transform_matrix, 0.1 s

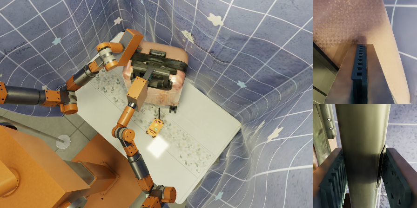R 570 17 481, 96 28 -6, 5 3 100, 25. L 646 159 414, 59 0 -81, 81 0 59, 0. Camera 269 -284 1439, 21 19 -96, 67 -75 0
right matrix: -0.281 0.054 0.958 0.570 0.960 0.027 0.280 0.017 -0.011 0.998 -0.060 0.481; gripper: 0.025
left matrix: 0.002 0.808 0.589 0.646 1.000 -0.002 -0.001 0.159 0.000 0.589 -0.808 0.414; gripper: 0.000

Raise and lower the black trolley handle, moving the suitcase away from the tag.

right matrix: -0.283 0.063 0.957 0.570 0.959 0.032 0.282 0.017 -0.013 0.997 -0.070 0.470; gripper: 0.012
